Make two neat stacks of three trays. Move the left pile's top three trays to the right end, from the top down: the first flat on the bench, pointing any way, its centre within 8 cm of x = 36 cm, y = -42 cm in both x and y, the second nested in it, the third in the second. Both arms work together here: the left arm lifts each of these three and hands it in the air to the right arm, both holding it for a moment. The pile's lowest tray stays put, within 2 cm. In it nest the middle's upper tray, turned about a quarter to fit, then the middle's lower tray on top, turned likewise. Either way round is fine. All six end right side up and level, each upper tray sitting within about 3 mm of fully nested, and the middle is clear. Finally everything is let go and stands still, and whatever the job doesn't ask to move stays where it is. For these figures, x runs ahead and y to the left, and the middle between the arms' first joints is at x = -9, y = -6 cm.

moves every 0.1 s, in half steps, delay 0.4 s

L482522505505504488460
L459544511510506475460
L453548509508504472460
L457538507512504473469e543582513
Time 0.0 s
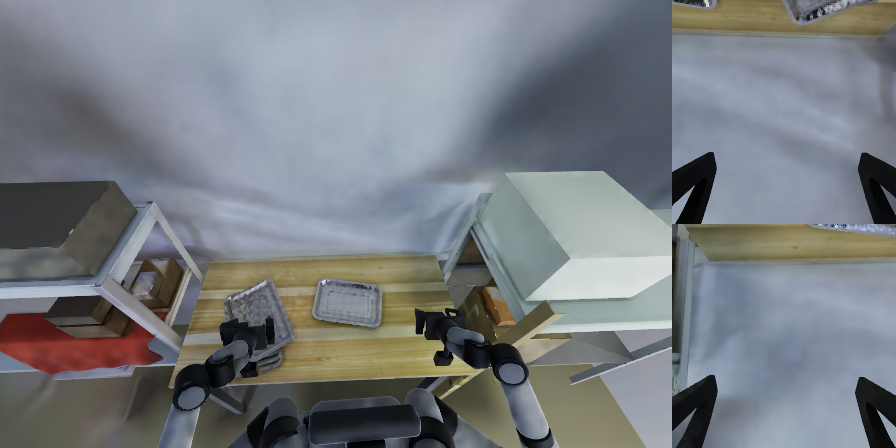C547 R576694337496562578400496497090e614707243 L444691330493558581400501491083e420710232

L457544511512506471485e548586527
L459540509510504473500
L461538510510504473500
L461548512510504467500
L467540508508502468500e538538506
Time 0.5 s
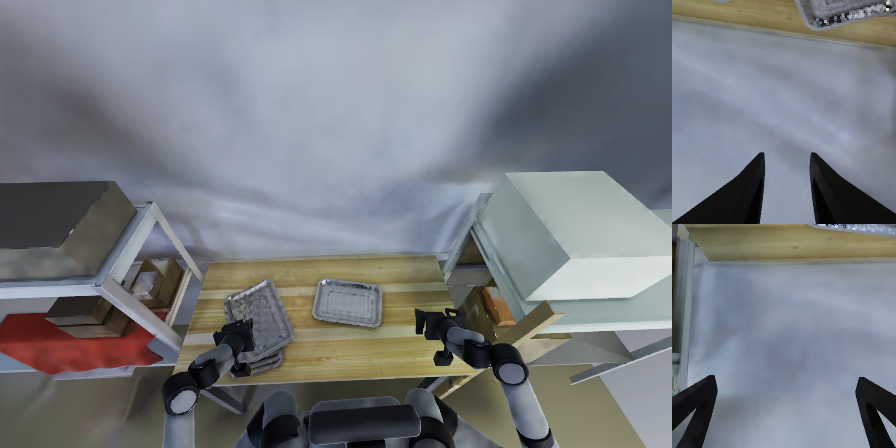C547 R576694337496562578400496497090e614707243 L434703332509554584402521497022e427723233

L471538508508500468500e523516481
L465556508504500466500
L474552506502500472500
L476548504502498470500e502494466
L477556509502498462500e494488464
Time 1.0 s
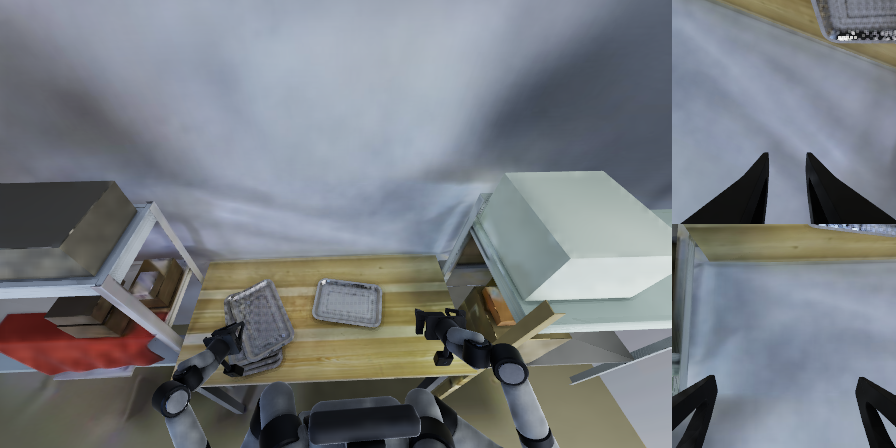C547 R576694337496562578400496497090e614707243 L426712335523545587409542503023e436736238

L474580504493498457500
L480572503493496457500
L486562505493494459500
L494560506493492457500
L496558504487488459500
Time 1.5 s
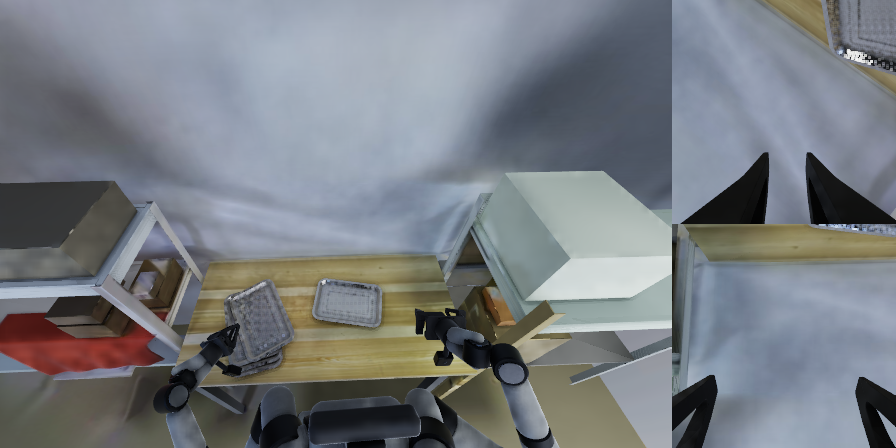C547 R576694337496562578400496497090e614707243 L419728337535535587428570501023e438737234

L502556502484488461500
L508552499482488463500
L512556497480488463500
L516556495476488464500
L520554495476488464500
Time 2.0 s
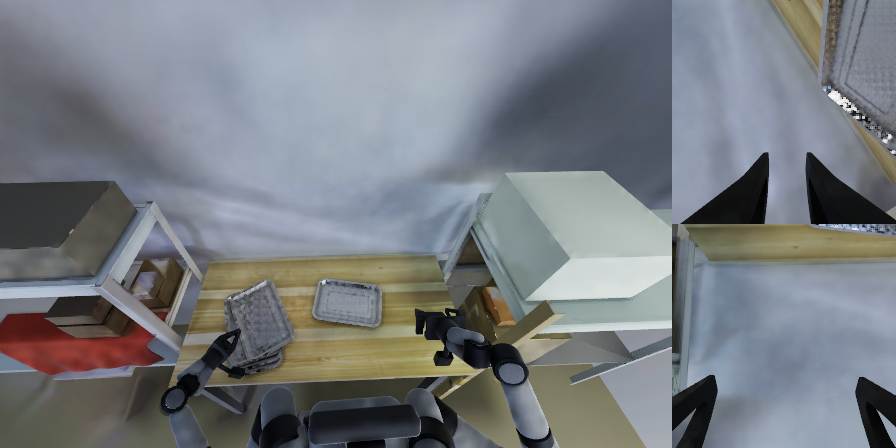C547 R576694337496562578400496497090e614707243 L419740339541530586453588492023e439738233

L524550494474488466500
L529550492472488468500e525506478
L535546490470488470500e531512480
L537540492472486468500
L539540488472488468500
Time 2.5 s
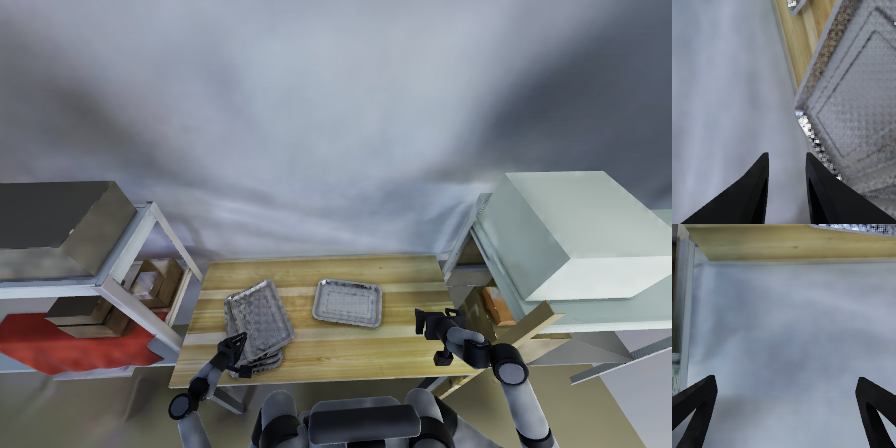C547 R576694337496562578400496497090e614707243 L424752339542534584485594470023e442738228

L541542487470488468500
L545538487468488470500e551518485
L547534487466488472500e561524490
L543526491472488472500
L537520492477490477500
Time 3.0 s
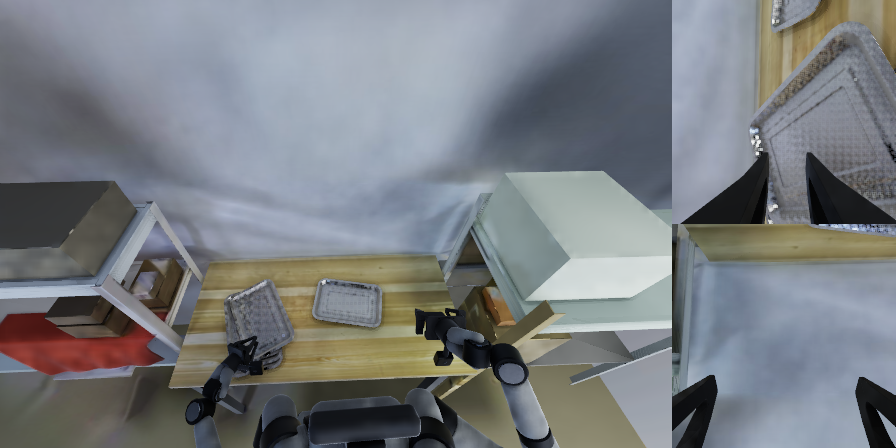C547 R576694337496562578400496497090e614707243 L433760338544543579511584447023e448739223

L533524490479492481500e546516499
L519518491487494487500e548520507
L514512495491494489500
L512510499489496491500
L518510497489498491500e535514512
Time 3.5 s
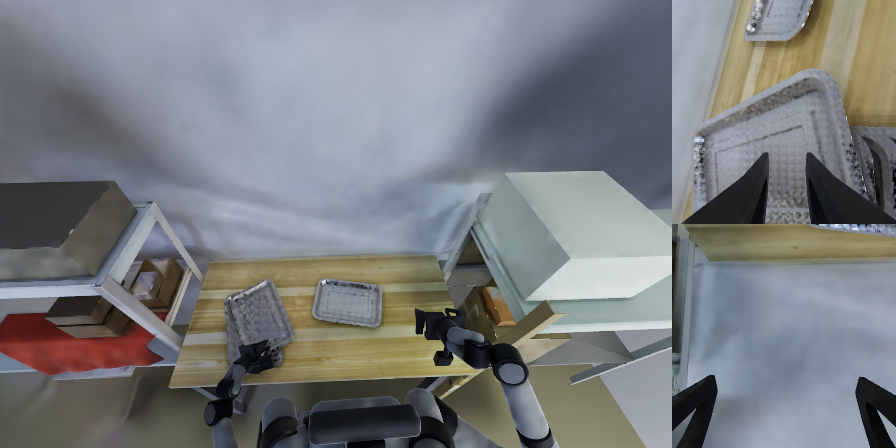C547 R576694337496562578400496497090e614707243 L442765336547551572528569433023e455742221

L516512495489496491500e545518515
L516510499491494489500
L514510499491496491500
L512510497490496493500
L508508497494498496500e529510512
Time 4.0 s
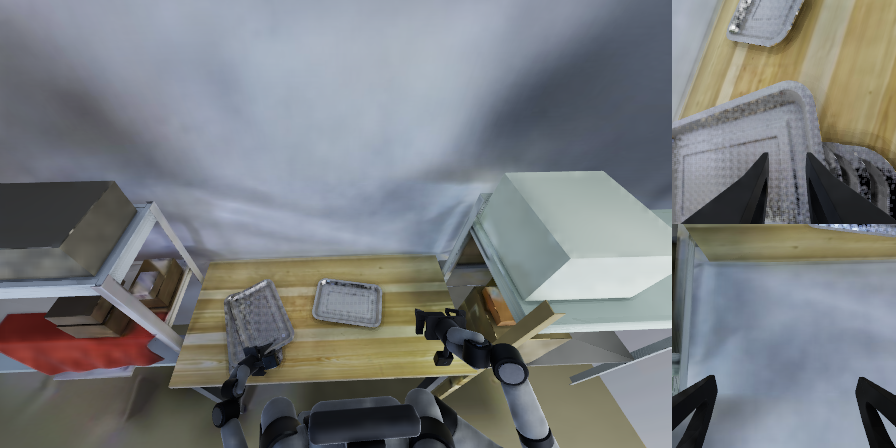C547 R576694337496562578400496497090e614707243 L445767335548554569535561429023e463744222

L504508496e527510514
L502506498
L502504500
L504506500
L504506500
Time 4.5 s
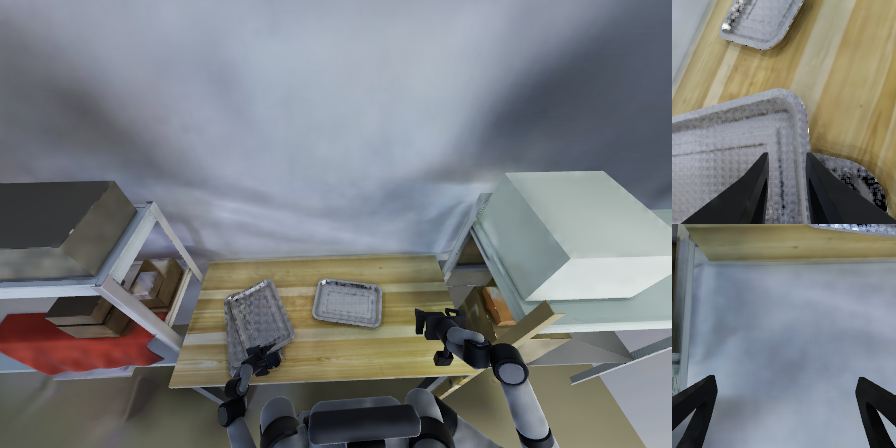C547 R576694337496562578400496497090e614707243 L447767335549555568539555427023e468746224

L502504498
hold
hold
L511526513504496500500
L520550527510494501500
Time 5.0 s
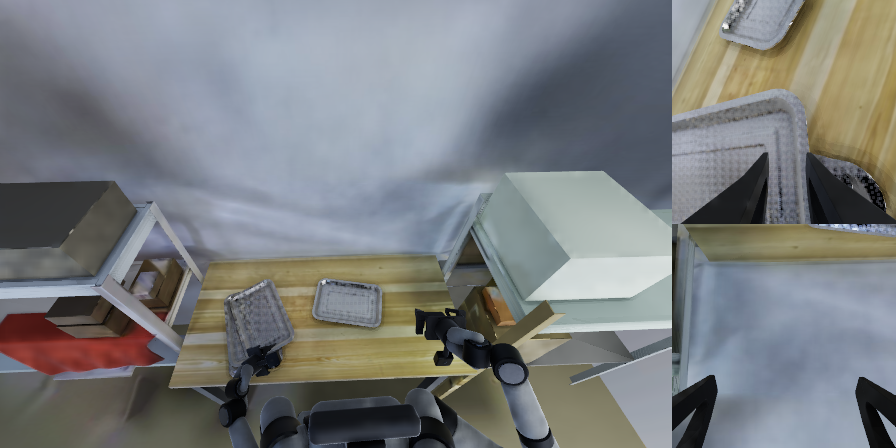C547 R576694337496562578400496497090e614707243 L448768335549555568539555426023e469747225

L516536525510494499500
L505528518516492501500e539512525
L507532520526490504500e548514529
L501536522518490499500
L493522522510494501500
L488506527510496503500
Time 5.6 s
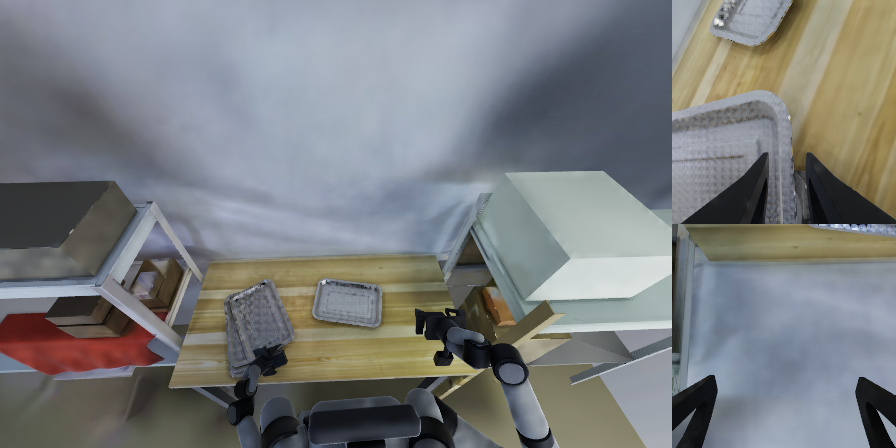C547 R576694337496562578400496497090e614707243 L451776338547552572539561431023e472748227

L490510525508498503500e504510532
L491506515504498500477e507506522
L493500510502498500477
L496498502500498500490
L496500500500498500492
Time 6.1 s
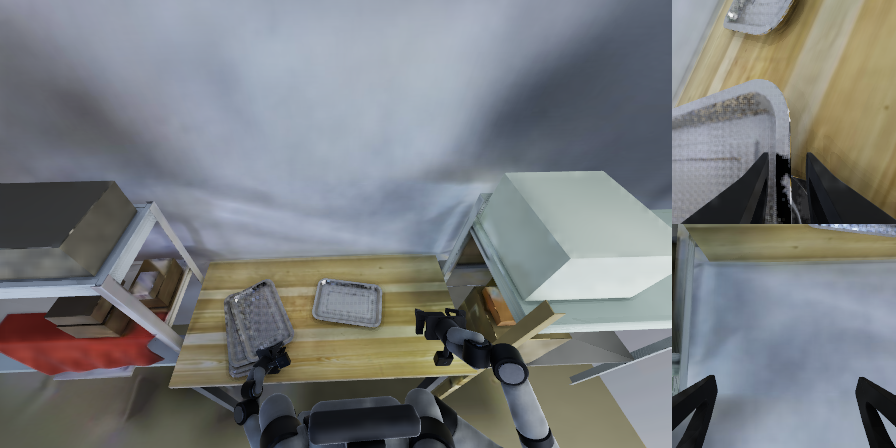C547 R576694337496562578400496497090e614707243 L451783343543544578542567439017e477751233

L496500500500498500492
L496500500500498500492
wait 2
L498490500509498511492
L498482500521498523492
L498474500526496528492
L498472500526496526493
L494452508525496522493e539502521
L489438515521496519494e536504528
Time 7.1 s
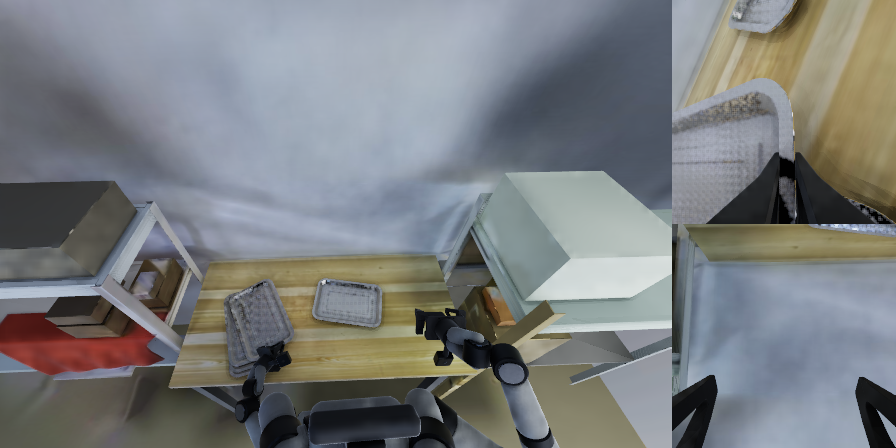C547 R576694337496562578400496497090e614707243 L450782345540542582537574444008e480751235

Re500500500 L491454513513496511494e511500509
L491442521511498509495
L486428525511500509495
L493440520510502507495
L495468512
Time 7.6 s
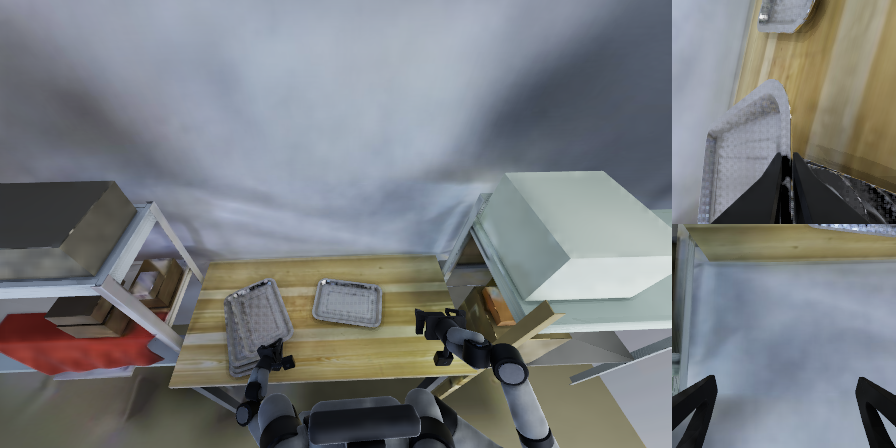C547 R576694337496562578400496497090e614707243 L449773346529534589524588458006e485752238

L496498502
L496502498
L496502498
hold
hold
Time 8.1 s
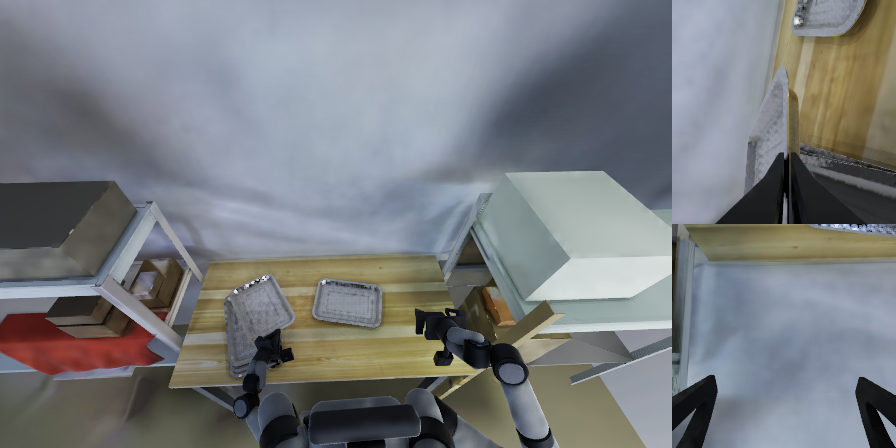C547 R576694337496562578400496497090e614707243 L448764350529530591520591463000e484752239

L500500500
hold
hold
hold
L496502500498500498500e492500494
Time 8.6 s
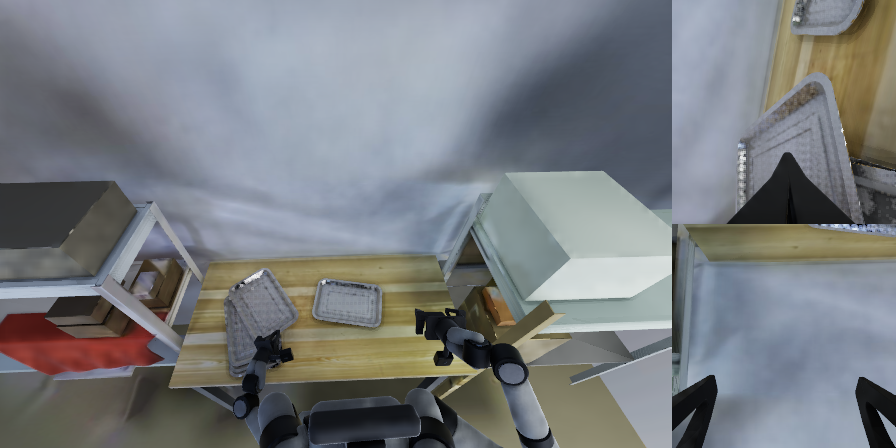C547 R576694337496562578400496497090e614707243 L448764349529531591520591463000e483752238

L488510497495496490500e474496474
L480524493487492483500e449490455
L481538487479490477500e432482440
L487544485478492475500e427478443
L491544485477494479500e435478454
L499532490485496487500e456482471
L504516494494498496500e481492487
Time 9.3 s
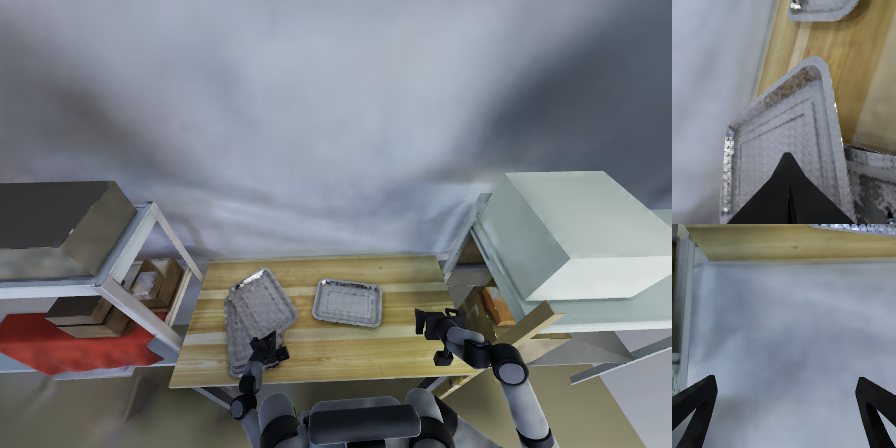C547 R576694337496562578400496497090e614707243 L443768348527536589533584456000e476750233

L506504498
L504500500
L504500500
L504498502
L504498502
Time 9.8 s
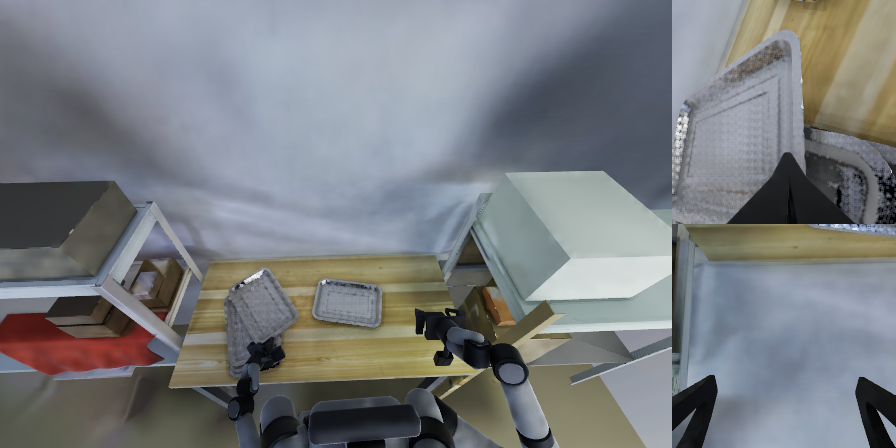C547 R576694337496562578400496497090e614707243 L441774346527544586542575448000e466747225

hold
hold
hold
L500506502500496504523
L500508504501492508523
L500512504503490512518
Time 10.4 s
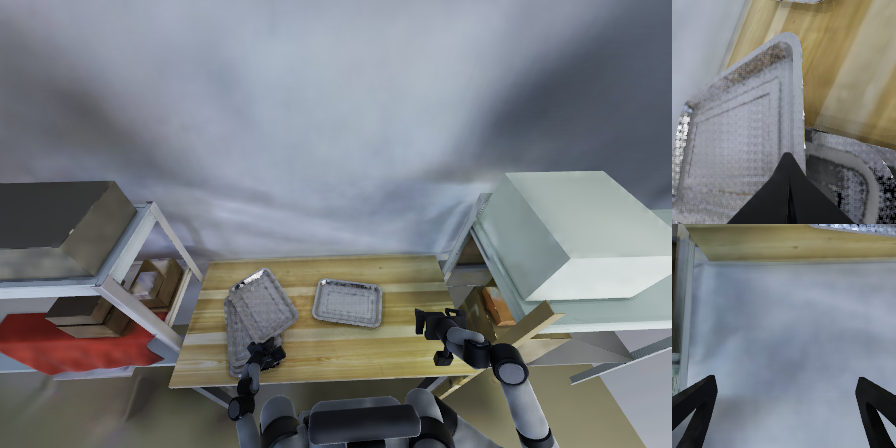C547 R576694337496562578400496497090e614707243 L441774346528543586542575449000e467747225

L496512506503488512500e547510511
L494518508503484514500e555512518
L493516512505482516500
L491508517503484516500
L485508515501484512500
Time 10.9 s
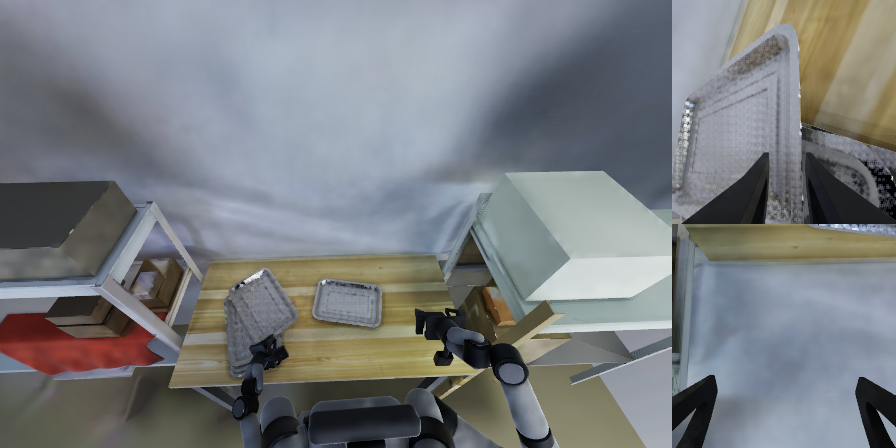C547 R576694337496562578400496497090e614707243 L441777347519544588539578452022e470748225

L487504515501486510500e537508524
L493500510502492504500e533506522
L493496512502492504500
L493498516501492508500
L493498518501490508500
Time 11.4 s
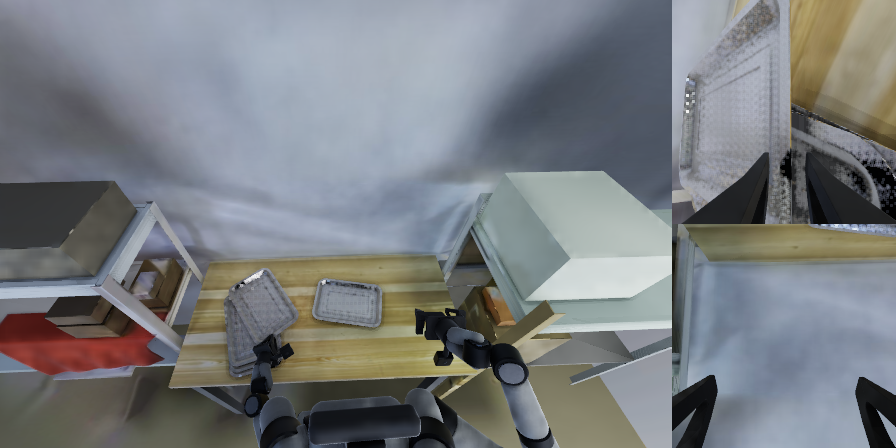C547 R576694337496562578400496497090e614707243 L439782349502545589535583457022e478749228

L487498517501490508500
L491496513502494504478
L495494510502498502478e513504515
L498496504502498500491e513502513
L498498504502500500494
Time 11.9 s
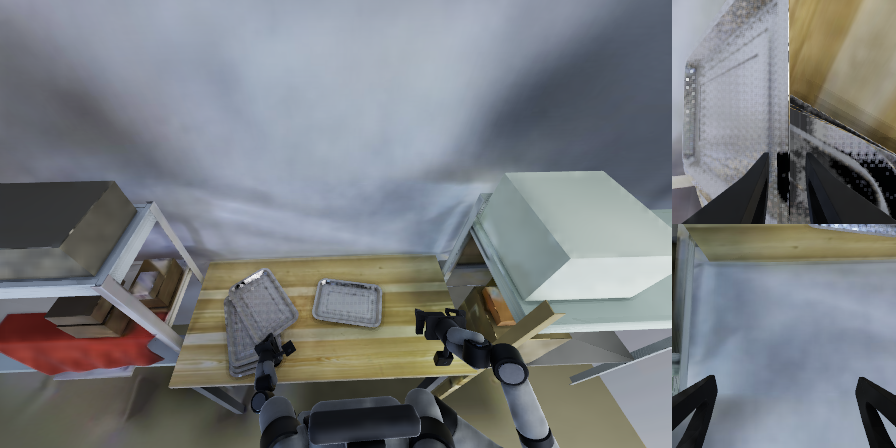C547 R576694337496562578400496497090e614707243 L437782352493545589534585460016e484750231

L498498504500500500494
L498498504500500500494
L500498502
L500498502
hold
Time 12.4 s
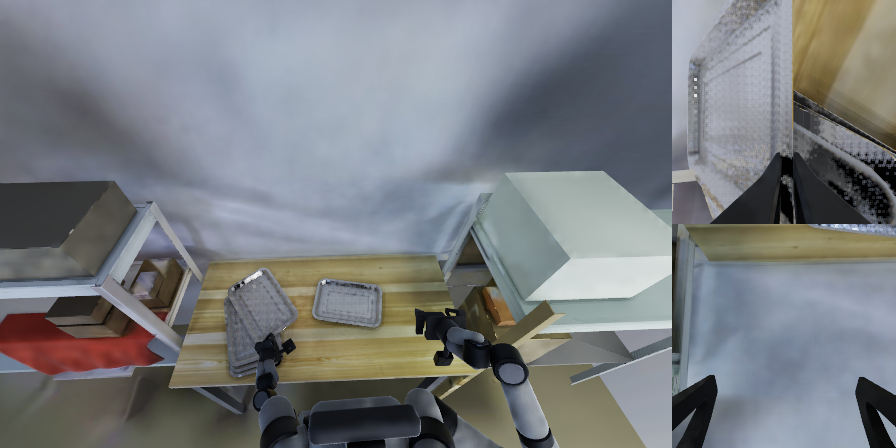C547 R576694337496562578400496497090e614707243 L437782352491544590534586461007e485751233

hold
L500488502500502502494
L498476504498504502494
L495464512498506502494
L493454520500508502494
L492448530500510504494
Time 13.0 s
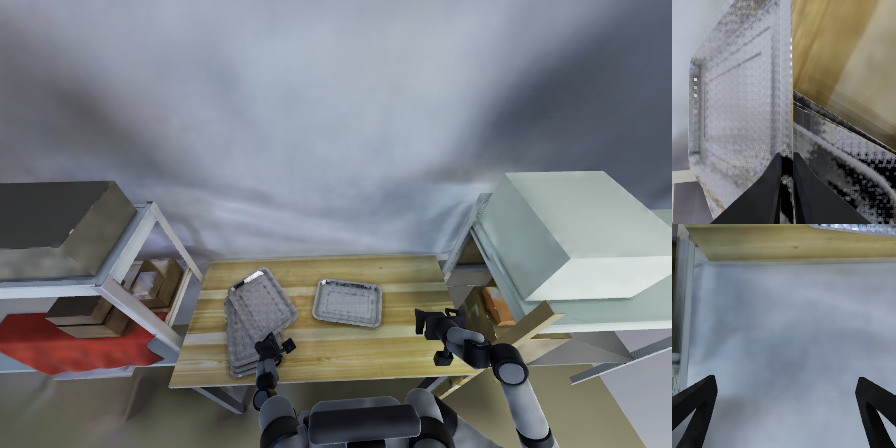C547 R576694337496562578400496497090e614707243 L437781353492544589534585461007e484751234

L490444533500510506494e484510535
L494462524502506504495e494506526
L497480512
L500492502
L500492500
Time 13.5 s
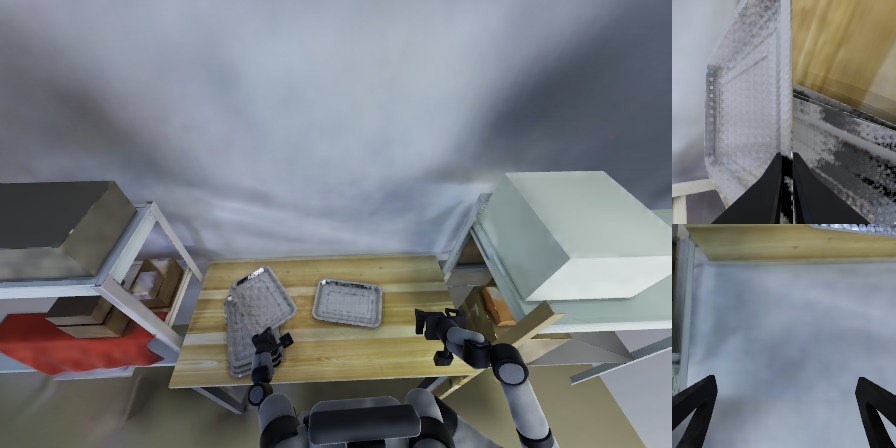C547 R576694337496562578400496497090e614707243 L435773357496547588529585456006e482752236

L500492502
L500492500
L500494500
L498494500
hold
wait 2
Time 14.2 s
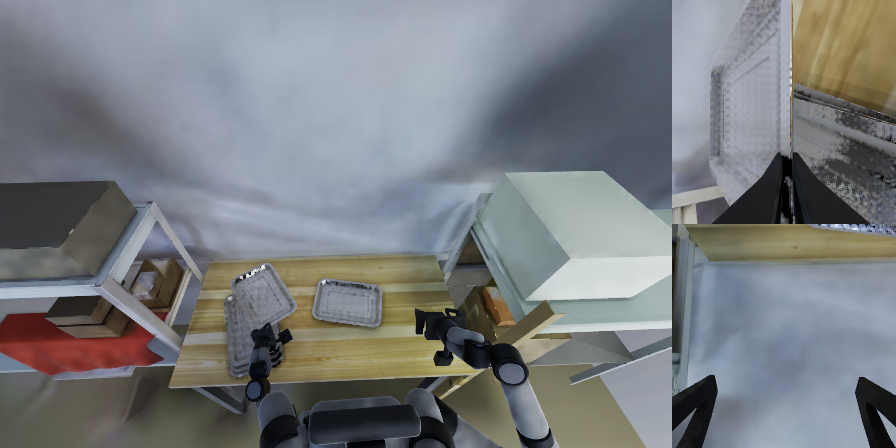C547 R576694337496562578400496497090e614707243 L435771359497546589528585456006e482752239

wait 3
R504528502495492514460 L522498507500516500495
R508554505492486528460 L543496515500532500495
R512568505490484533460 L555500520498542500495
R508560505492484534471e472566504 L553498521498542502495
R503560508490486533488e475560514 L551498521498540502495
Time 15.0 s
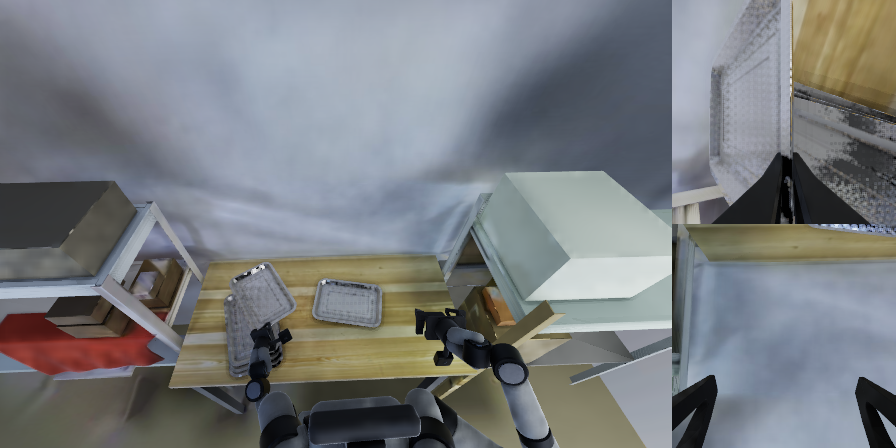C547 R575698338488564576401490493066e612711243 L438770359502545590526586456006e478752239

R499556512490488533500 L551498519498540502495e450500529
R495556516488488533500 L553498519498542502495e448498535
R493560520486490535500 L555496522498542502495
R488558523484492533500 L553496521498540502495
R484558525482492531500 L559496520500542502495
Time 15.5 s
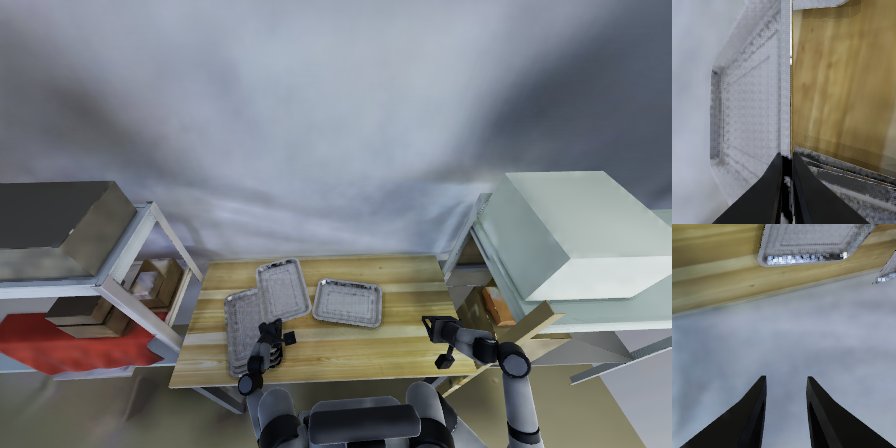C547 R576714339462564566409463483026e608721243 L449769363530544585513586451006e468752242

R491532517491496517500 L533500512500526502495
R487528521489498517500e515488511 L531498512498526502495
R478540529482496523500e523482519 L541500511498532502495
R483542521483496517500 L535500510498528504495
R481536521485498515500 L531496512500526504495
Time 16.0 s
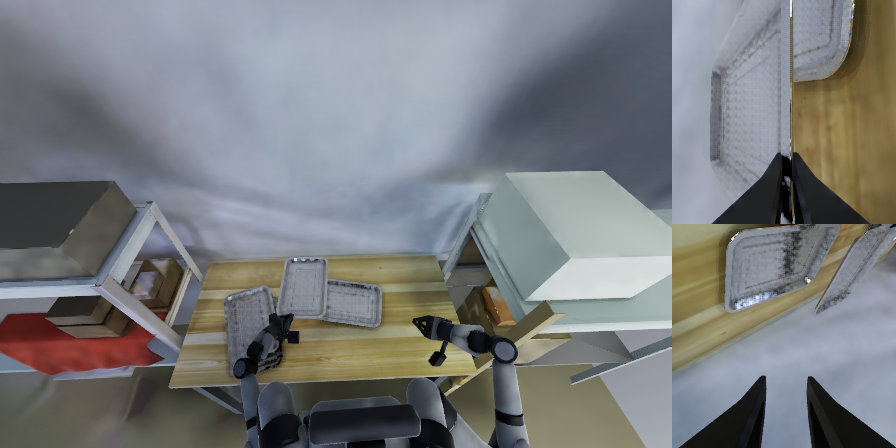C547 R572730344441560553423438485026e607726248 L461768367554544572497587450006e456750250

R472536534483498519500 L537500512498530502495
R476538527483496515500 L535502510498526502495
R478526531483498513500e526472538 L529496512500526504495
R468530538479500515500e529464550 L537498512500530502495
R468534530481498513500 L535498510500528502495
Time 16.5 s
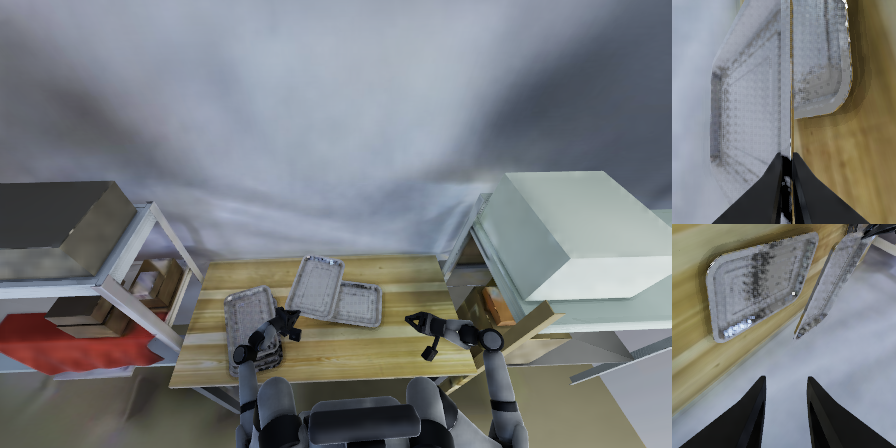C547 R565740349428555542437423493026e611724253 L470768370569543558487586452006e448747259

R470526534483500511500 L527494512500526504495
R463528544479502513500 L531498512500528504495
R464524538479500511500 L531498512500526504495
R467516542483502509500 L529496512500526504495
R465514548482502507500 L533496512500528502495
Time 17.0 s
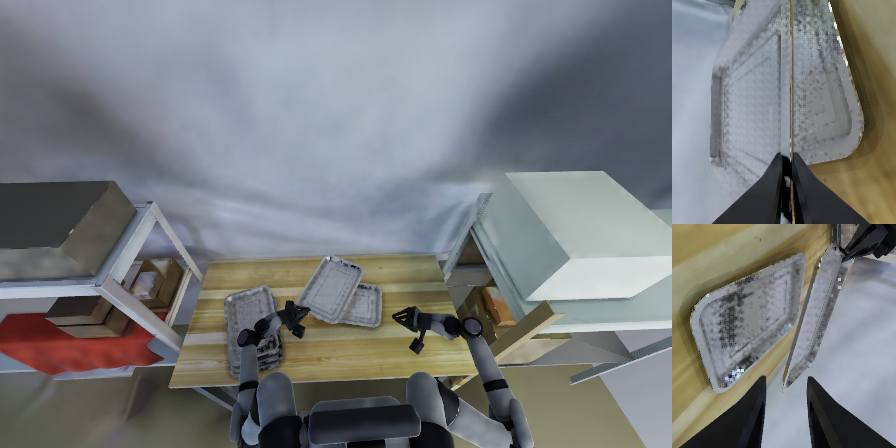C547 R557748356421552532447415507026e615719264 L478767372580542542477587456006e442742272

R461518544481502509500 L535494512502526502495
R478500533492502505500 L519496511502516504495
R480496529494502506500 L508498506500506502495e491480519
R477506523490502505500 Le488486505
R477510521490502505500 L498506498
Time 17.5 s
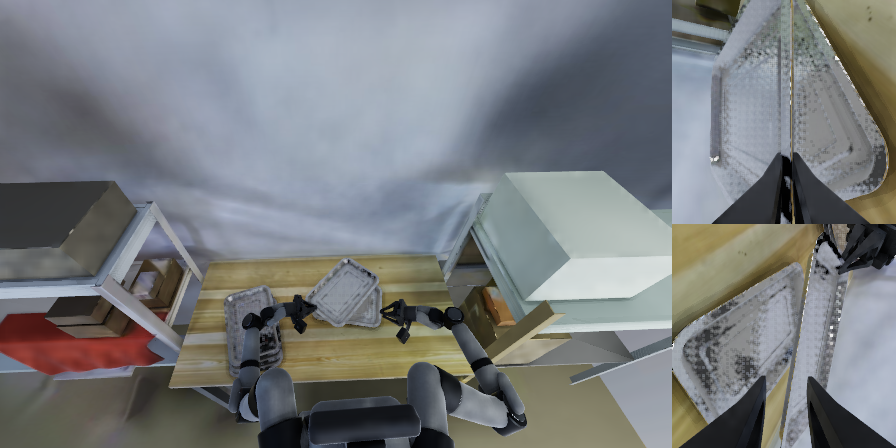C547 R547757365416550522456414526026e613717279 L486766375587543523467587463006e440735285

R481504519492502505500 L494506500
R485500519494502504500 L496502502
R485500515494500504500
R487502513 L498504500
R487502511496500502500 L498504500e488488501
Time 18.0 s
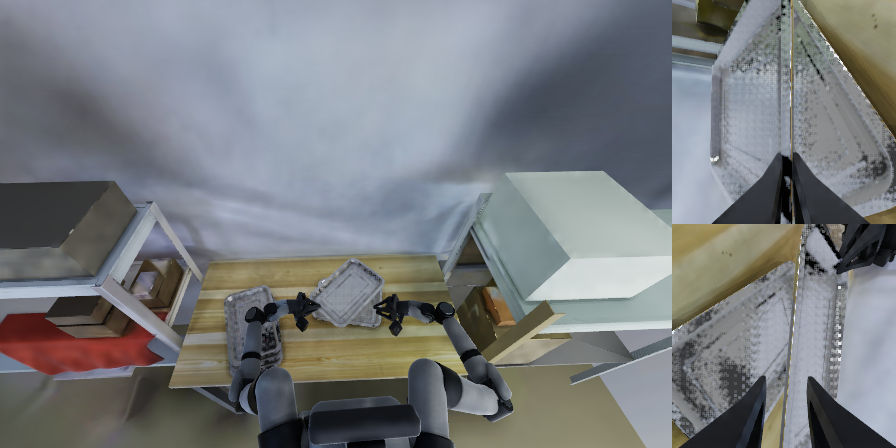C547 R542759369415549519459415532026e610718285 L487766374588542521467587464006e440732289

R485504509494500502500 Le486488501
R490502507
R496498506
R498498504
hold
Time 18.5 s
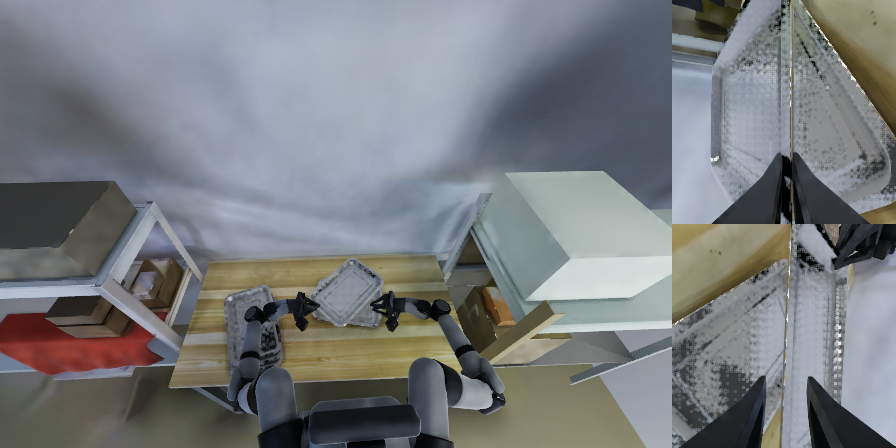C547 R539760371414548517460416536026e607719288 L487767374588544520465586463006e439731289

hold
hold
hold
hold
hold
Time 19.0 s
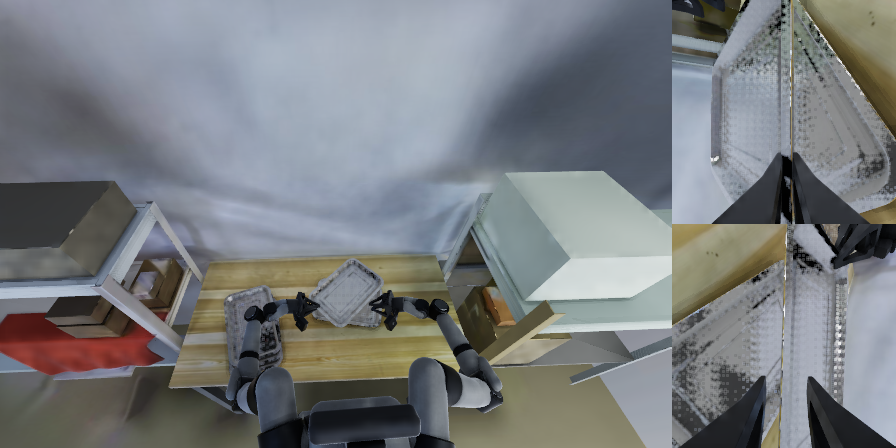C547 R539760372414548517460416537026e607719289 L487766375588543521466587463006e438731290

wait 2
R489510509
R477520519500500502500
R481516513
R481512509500500502500
R485514513
R483516513
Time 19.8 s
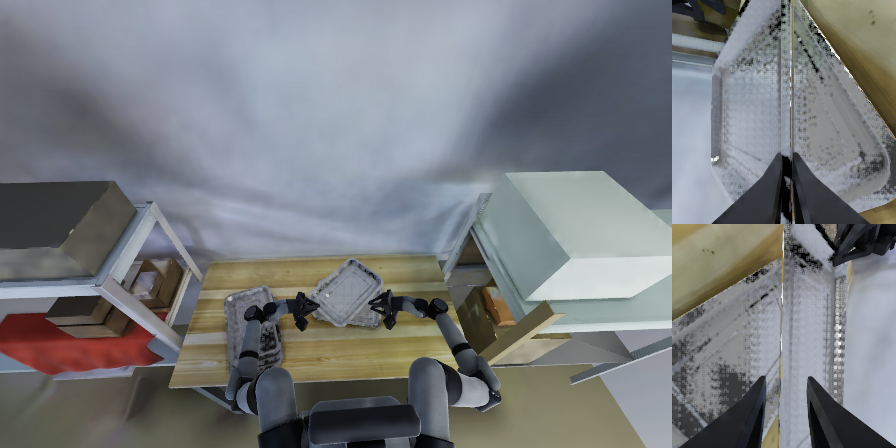C547 R536762374413547517462416538026e604721291 L487766375588543521466587463006e438730290

R488510505
R492508505
R494510508500498500500
R490510507
R488508505
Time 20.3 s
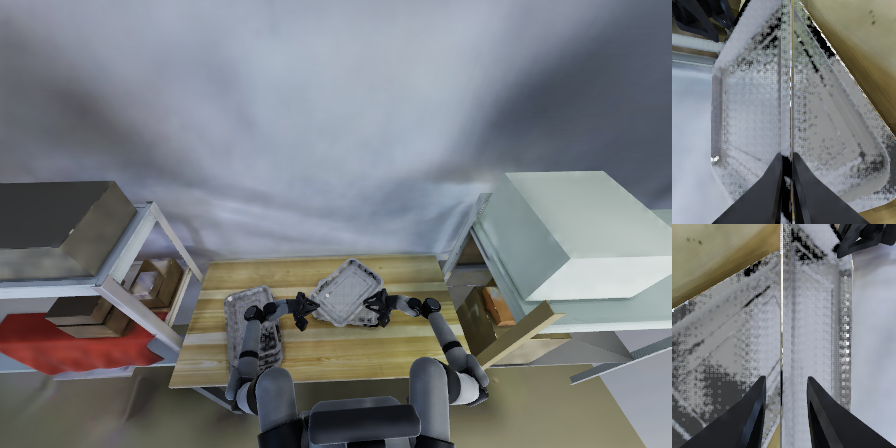C547 R533765377413546518463415538026e600724294 L487766375588543521466587463006e438730290

R490508505
R492510503
R496506502500500500474
R498502500502500500474
R500500500502500500487
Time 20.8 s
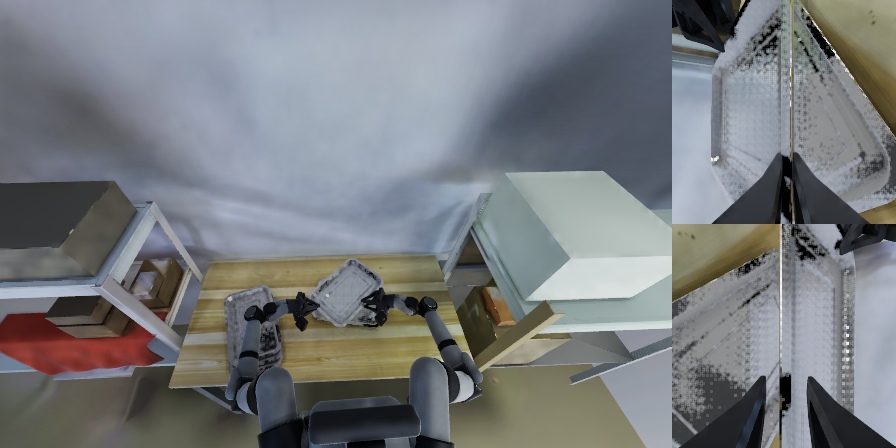C547 R531767379413546517463416539026e597725296 L487766375588543521466587463006e438730290

R500502498500500500495
R500502498500500500495
R500500498500500500495
hold
hold
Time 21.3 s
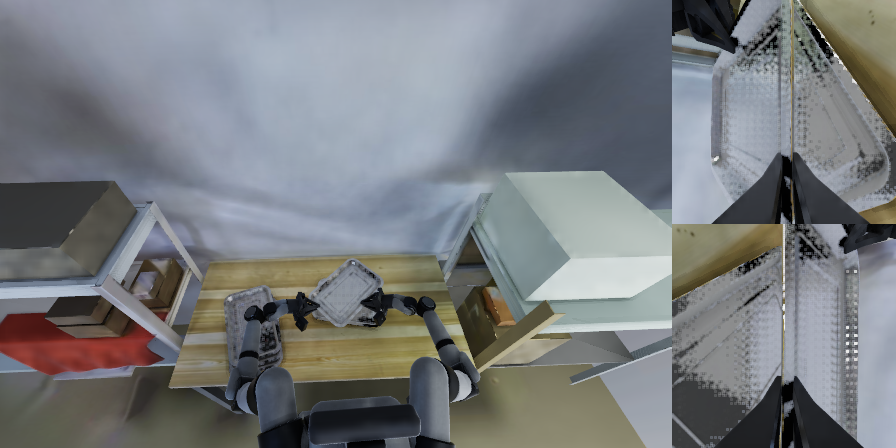C547 R530768379413546517463416539006e596726296 L487766375588543521466587463006e438730290

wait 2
L500500500500500500518
L500500500500500500518
L500500500500500500515
L500504498
L500506498
L498506498
L498504498
L472492492
L445482486500498502500
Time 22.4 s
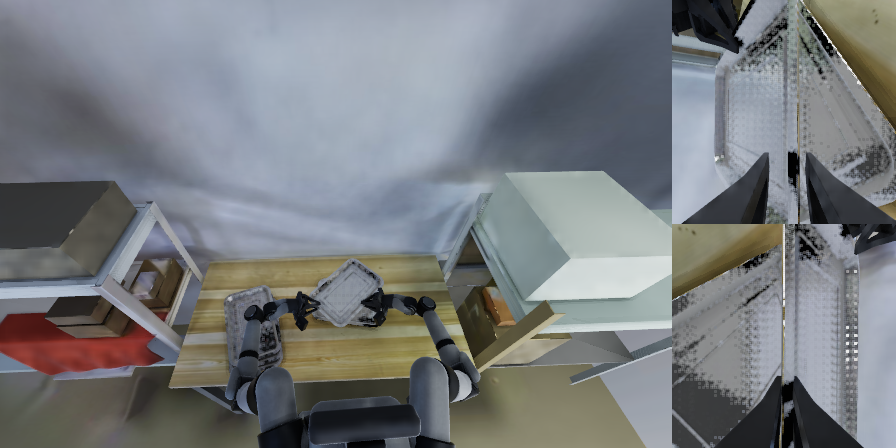C547 R531768379413547517462416539006e596726296 L487766375588543521466587464022e437730289

L437482486
R514502501500516500495 L438502492508484506500
R526502502500530500495 L434520500512470507500
R536504496498538502495 L432542496510460505500
R536510494498540502495 L439554488508462505500e519550421
R534506494498540502495 L441542488510462503500e525544425
R532504494498538502495 L435536490508460505500
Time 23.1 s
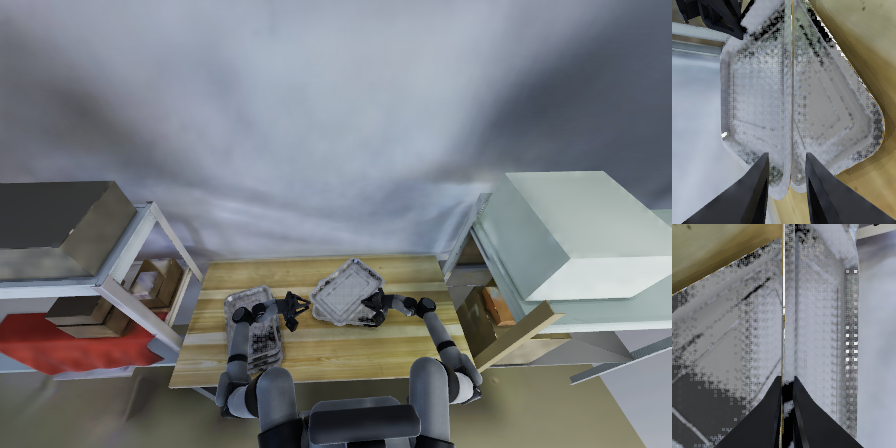C547 R533768380417547529467416543006e599727289 L471762375582543537469588465022e434732280

R532506494498536502495 L435532478502462502500
R528504496500534502495e490526439 L444534460494464498500
R520502497500524502495e487522457 L458524465492474497500
R518502497500522502495 L461522459488478495500
R520502501500526500495 L455518451484476495500
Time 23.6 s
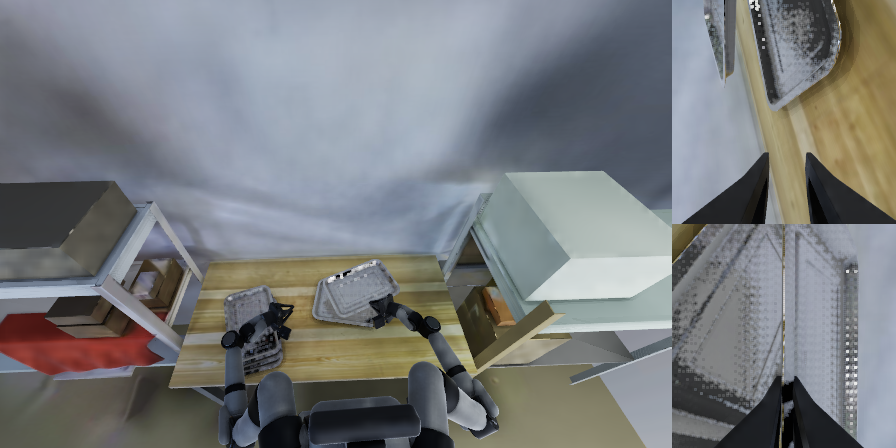C547 R541769380430548552482417552006e603731274 L456770373566543562477590463022e438741265

R522498503500526500495 L451516449484476497500
R520500499500526502495 L462524441480480495500
R524500502500528500495 L460518437478480493500
R522500501500526500495 L460516441478482495500
R522500499500524500495 L466516438476484494500
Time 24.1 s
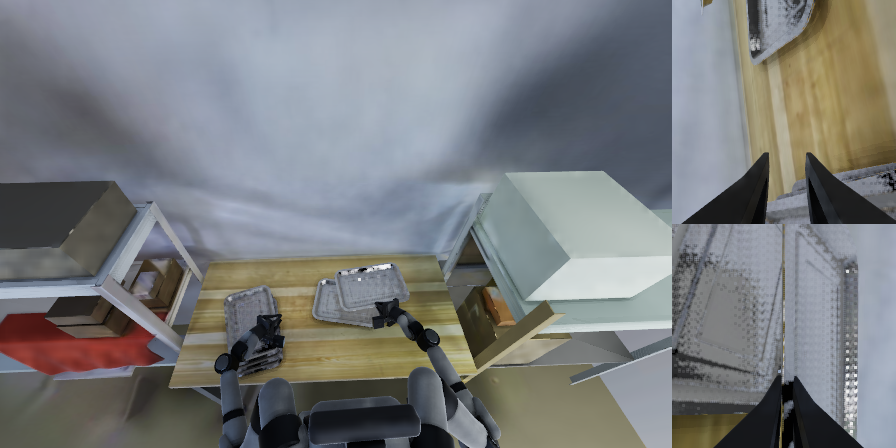C547 R547769379444548568496417555006e601736262 L444773362552546572492586450022e442744248

R526500502502528500495 L464512434476484492500
R524498502502526500495 L466512438478484493500
R522496501502526502495 L470516434476486492500
R522496501502528500495 L470510432475486490500
R522496501502526500495e463522482 L468510436476486492500
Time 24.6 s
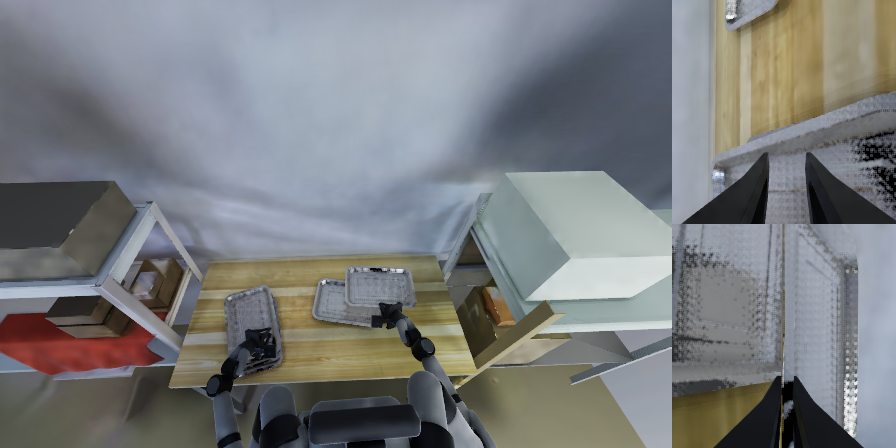C547 R553770379462549578508417556006e596740255 L434775348544555571506577436022e445743235

R520496501502526502495e461522483 L472510436475488490500e532502472
R524498502500528502495 L470508430473486488500e537504478
R522500499500526500495 L472504438479486489500
R524496500500530500495 L488508463488492495500
R530496502500536500495 L497506486e525514510
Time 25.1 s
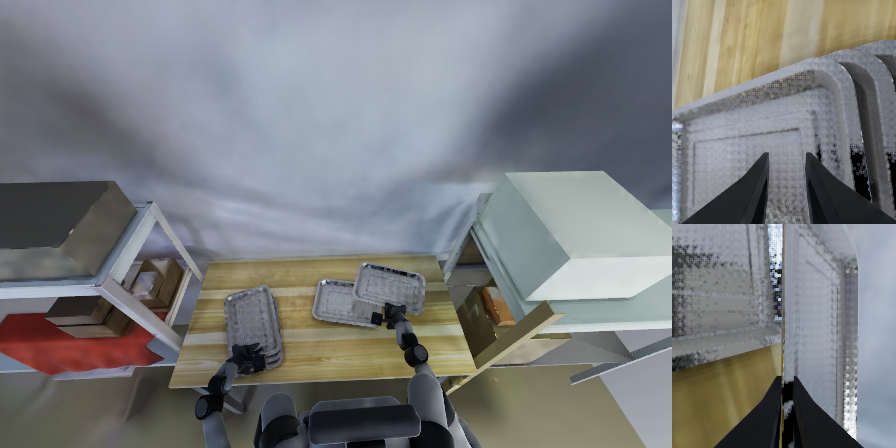C547 R559770379478549585519417552006e590744251 L428776335541565564518563425022e448741227

R532496502502538500495 L500502496e529520520
R534496502502538500495
R534492506502536500495 L494500500
R530492506502532500495 L496502498
R524490508502526498495 L498502498e517512517
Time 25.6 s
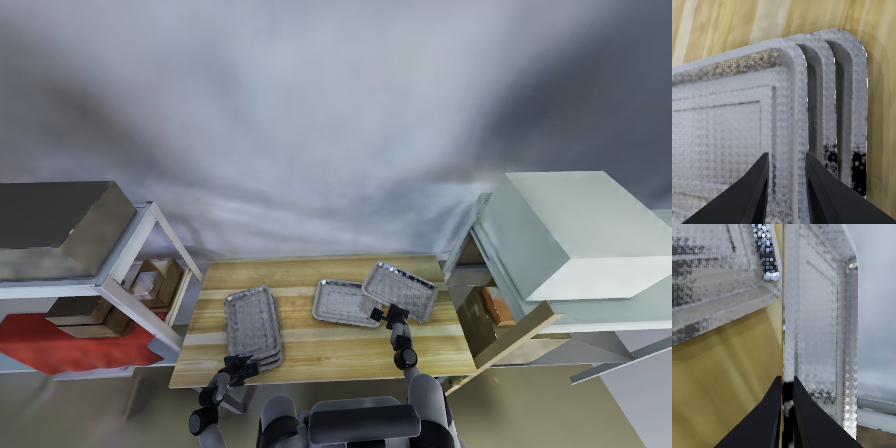C547 R565771378503550586533418547006e581747250 L425777327541568561527555421022e454742224

R514492507502514498495 Le519514519
R514494507502512498495
R516496503502516498495
R520494505502520498495
R516494505502520500495
